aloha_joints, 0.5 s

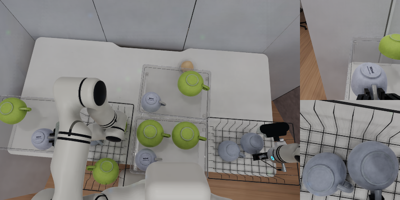R joints 55 45 -17 106 -104 20 44, 190 -383 71, -1 -3 -100, 22 -98 3, 10. L joints -94 -89 31 -103 86 -68 -195, 182 438 165, -10 81 -58, 99 12 0, 22. Camera 104 59 1032, 29 3 -96, 9 -100 0
[-1.642, -1.558, 0.539, -1.801, 1.502, -1.185, -3.405, 0.35, 0.967, 0.777, -0.294, 1.856, -1.818, 0.345, 0.769, 0.17]

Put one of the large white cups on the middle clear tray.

[-1.782, -1.400, 0.487, -1.964, 1.430, -1.214, -3.348, 0.52, 1.205, 0.570, -0.257, 2.039, -1.470, 0.488, 0.404, 0.00]
